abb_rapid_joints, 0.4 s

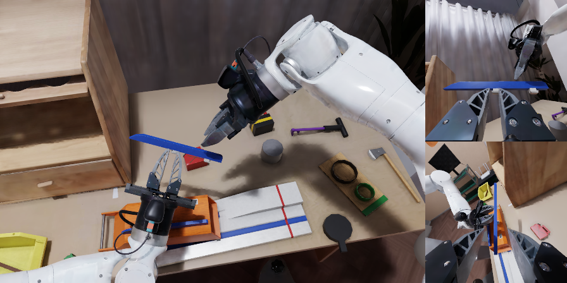R joints -2 -45 2 -76 63 49 69, 449 -58 276, -19 75 -63, 85 -20 -49, 45. L joints 39 -48 19 -106 -16 -28 74, 437 24 236, 85 -38 38, -33 -92 -19, 13. Camera 88 -12 817, 54 -8 -84, -14 -99 0
T_ROB_R: MoveAbsJ [-2.5,-45.1,2.2,-76.3,62.8,48.5,69.1], vmax, fine, tool0;
T_ROB_R: g_MoveTo 45.5;
T_ROB_L: MoveAbsJ [38.8,-48.2,18.8,-105.6,-15.8,-27.8,73.8], vmax, fine, tool0;
T_ROB_L: g_MoveTo 13.4;

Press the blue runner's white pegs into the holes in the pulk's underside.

T_ROB_R: MoveAbsJ [-3.2,-47.9,1.5,-74.7,62.9,48.1,69.3], vmax, fine, tool0;
T_ROB_R: g_MoveTo 30.3;
T_ROB_L: g_MoveTo 0.0;
